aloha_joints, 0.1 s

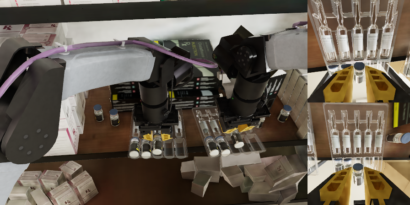R joints 19 97 65 -53 5 16, 301 -222 79, 11 -5 -99, 4 -100 6, 20. L joints -47 134 112 -65 2 -41, 313 -35 50, 2 -6 -100, -10 -99 6, 20. Camera -86 6 569, 70 -6 -71, -8 -100 0
[-0.817, 2.334, 1.955, -1.134, 0.034, -0.719, 0.22, 0.328, 1.695, 1.136, -0.924, 0.083, 0.280, 0.21]

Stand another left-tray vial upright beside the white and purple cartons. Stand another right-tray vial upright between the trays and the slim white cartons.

[-0.825, 2.267, 1.934, -1.107, 0.008, -0.743, 0.10, 0.328, 1.656, 1.114, -0.887, 0.085, 0.280, 0.08]
